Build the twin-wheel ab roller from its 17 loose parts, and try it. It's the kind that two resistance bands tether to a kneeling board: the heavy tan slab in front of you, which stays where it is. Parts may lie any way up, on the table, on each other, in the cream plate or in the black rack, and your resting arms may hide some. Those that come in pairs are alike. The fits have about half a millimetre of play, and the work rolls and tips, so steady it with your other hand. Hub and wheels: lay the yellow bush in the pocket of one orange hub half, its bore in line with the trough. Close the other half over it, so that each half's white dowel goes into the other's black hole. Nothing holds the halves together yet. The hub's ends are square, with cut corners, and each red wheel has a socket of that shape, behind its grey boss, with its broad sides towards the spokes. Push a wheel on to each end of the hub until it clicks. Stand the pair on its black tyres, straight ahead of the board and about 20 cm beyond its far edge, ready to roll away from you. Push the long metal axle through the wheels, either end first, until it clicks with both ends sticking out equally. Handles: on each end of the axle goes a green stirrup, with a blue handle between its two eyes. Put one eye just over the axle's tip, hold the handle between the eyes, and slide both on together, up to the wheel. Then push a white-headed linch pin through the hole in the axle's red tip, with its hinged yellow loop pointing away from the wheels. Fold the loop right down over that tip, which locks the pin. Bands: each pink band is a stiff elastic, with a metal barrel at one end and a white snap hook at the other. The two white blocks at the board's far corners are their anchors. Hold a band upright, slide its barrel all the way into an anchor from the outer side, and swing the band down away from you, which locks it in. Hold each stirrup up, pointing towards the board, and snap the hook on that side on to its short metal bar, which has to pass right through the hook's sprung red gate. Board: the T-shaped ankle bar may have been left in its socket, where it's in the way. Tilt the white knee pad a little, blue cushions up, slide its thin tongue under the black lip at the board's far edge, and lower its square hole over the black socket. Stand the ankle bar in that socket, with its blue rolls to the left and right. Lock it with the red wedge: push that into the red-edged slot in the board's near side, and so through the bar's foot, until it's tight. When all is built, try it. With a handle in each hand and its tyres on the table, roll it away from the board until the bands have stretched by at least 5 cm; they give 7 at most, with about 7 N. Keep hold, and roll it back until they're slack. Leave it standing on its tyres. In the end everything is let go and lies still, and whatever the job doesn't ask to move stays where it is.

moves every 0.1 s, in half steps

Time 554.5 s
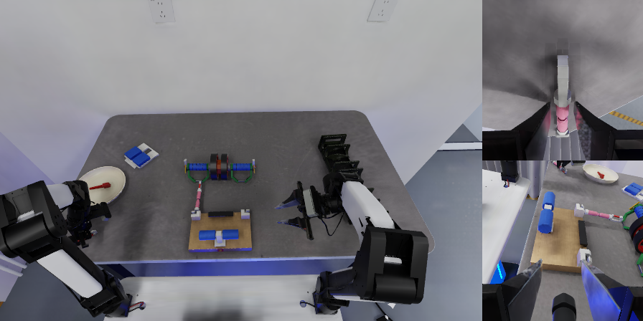C549 R522664339412547500494487599038 L353704329461588473556500417024

L499502496498500501476
L499502498500500500489
L499502498500500500489
L499502498500498500489
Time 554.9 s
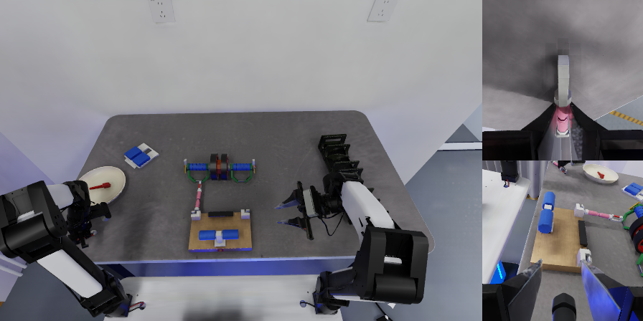C549 R522664339412547500494487599038 L353704329460588473556500417012

hold
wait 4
R480498505502496499500 L501488497
R460496507502490499500 L504476499499500498490
R440494510504486499500 L522466501500506494490
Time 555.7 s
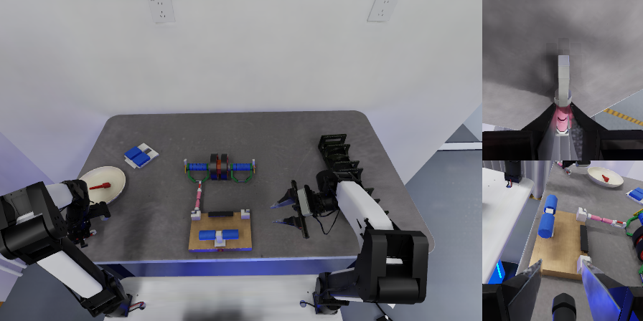C549 R517664339412547496488485598038 L353701329461588473557500418012

R431492513504484499500 L537462504502510489490
R438494515506486498500 L541466503502510487490
R440496516505488496500 L554472503502512482490
R436498516504486494500 L569476504503516478490
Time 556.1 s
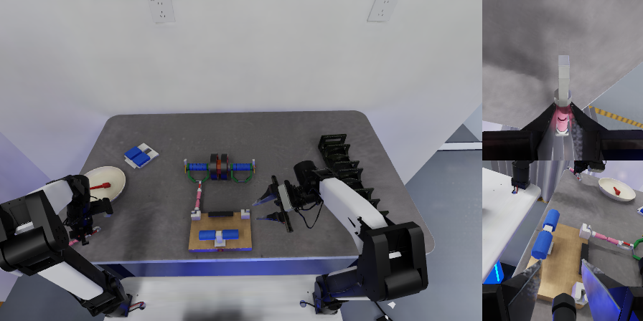C549 R504662340413547488477482596038 L361696329467592477551497414012

R436498516504488494500 L572478505502518476490
R450500515505492496500 L573480504502518476490
R462502513505494496500 L577478503502518476490
R468502513503494497500 L575478504502518476490
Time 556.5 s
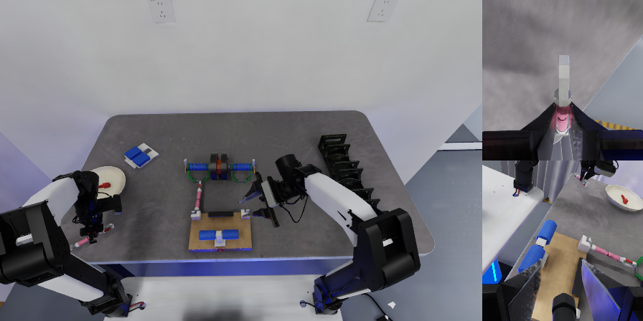C549 R494661342414548482469480593038 L375692331478596482541492409012

R480502509 L575478502502518476490
R494504506 L577476503504518475490
R500504506 L575476504504518475490
R500504506 L575476504504518473490
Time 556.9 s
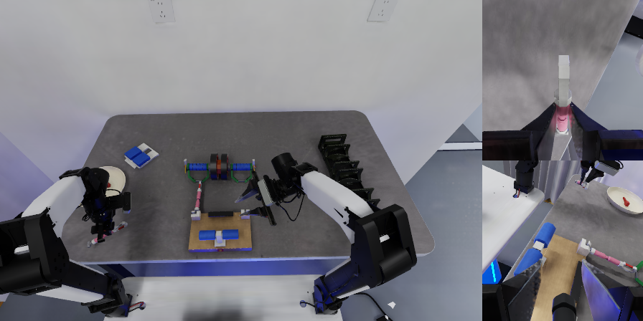C549 R493661342414548481468480593038 L387689331489598485531489406012

R500504506 L578476505504518473490
R500504506 L575476504504516475490
R500504506 L577474503504516475490
R499506504 L579472502504516475490
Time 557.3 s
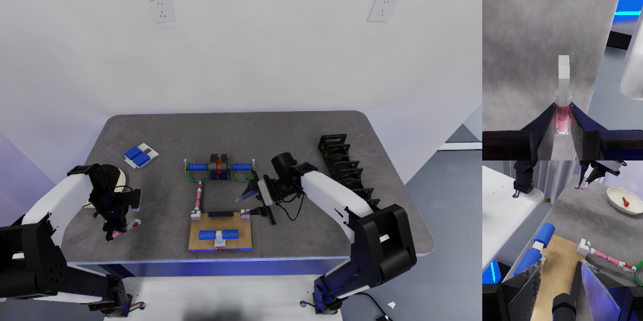C549 R493661342414548481468479592038 L400685332503599488519488403012

R501506504 L577474503504516475490
R501506504 L575474504504516473490
R499506504 L577472503504516473490
R499506504 L577472503504516475490
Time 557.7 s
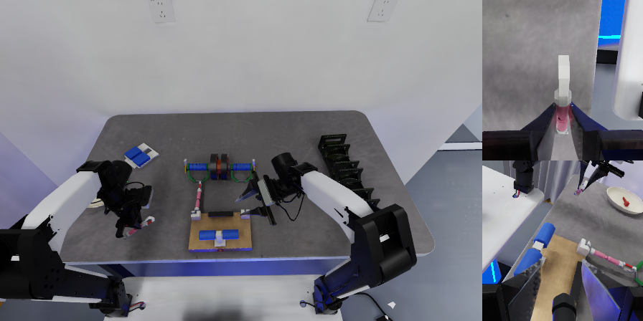C549 R493661342414548481468479593038 L415681334518598489505488401012

R499504504 L577472501504516475490
R501506504 L579472502505516473490
R501506504 L577472501505514473490
R499504504 L577472503505514473490
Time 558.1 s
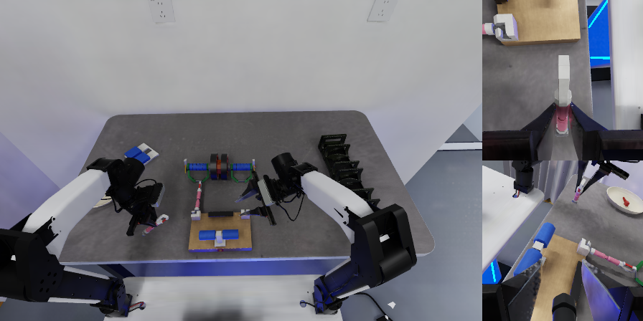C549 R493661342414548481468480593038 L429677334531594489493490401012

R499504504 L580470506505516473490
R499504504 L577470508505516473490
R500504506 L576470506505516473490
R500504506 L580470504505516473490
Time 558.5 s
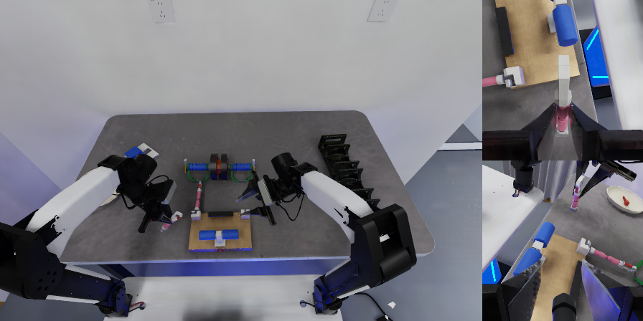C549 R493661343415549481468480593038 L443673335543589487481495402012

R501504504 L578470505504516473490
R501504502 L578470505504516473490
R501504502 L580468504505516473490
R501504504 L578468505505516473490
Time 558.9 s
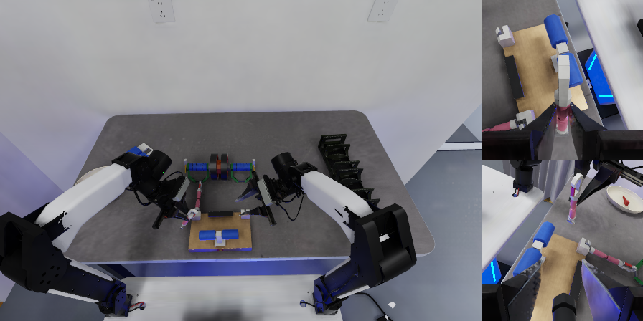C549 R493661343415549481468480593038 L457670336555582484471500404012

R501504504 L576468506505516473490
R501504502 L580468504505516471490
R501504502 L577468503504516473490
R501504504 L573468503504516473490
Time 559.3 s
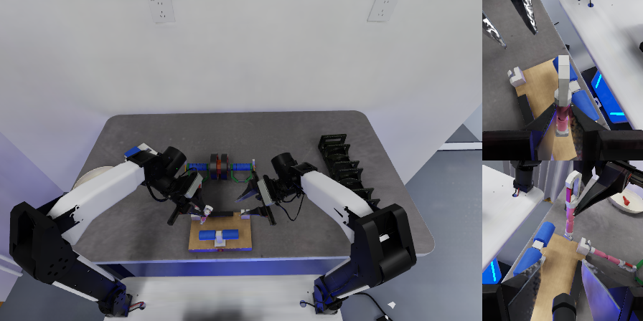C549 R493661343415549481468480593038 L470666337564574480462507408012

R499502504 L562470502504514475490
R501502502 L554474503504512480490
R501502504 L545476501502510482490
R501504504 L536480500501508485490
